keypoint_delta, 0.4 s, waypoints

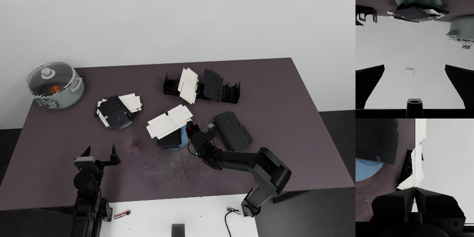R 46 845 473, -30 29 91, -21 -95 23, 1. L -334 803 329, -3 14 99, -100 9 -4, 106. Camera 986, 0 86 51, 100 1 0

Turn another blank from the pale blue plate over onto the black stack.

R499445507515501503514510501 L500500500
